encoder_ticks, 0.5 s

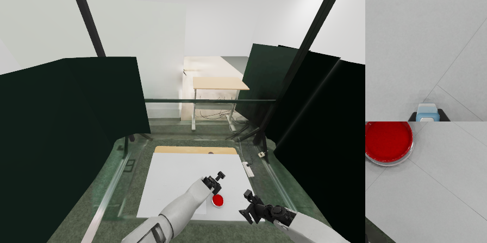R joints 7 -60 37 101 -40 -24 4, 414 -301 118, 46 34 -82, 61 -79 1, 88. L joints 26 4 -57 -56 15 33 11, 562 -174 50, 33 -47 -82, -81 -58 0, 14. Torso joints -129. Base. Camera 155 60 951, 79 0 -62, 0 -100 -1
2128,1361,2472,3200,1588,1773,2093,88,2341,2093,1397,1414,2219,2429,2178,14,-129,0,0,2048

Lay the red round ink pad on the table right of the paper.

2128,1360,2471,3200,1587,1774,2093,89,2345,2086,1395,1430,2219,2419,2181,0,-129,0,0,2048
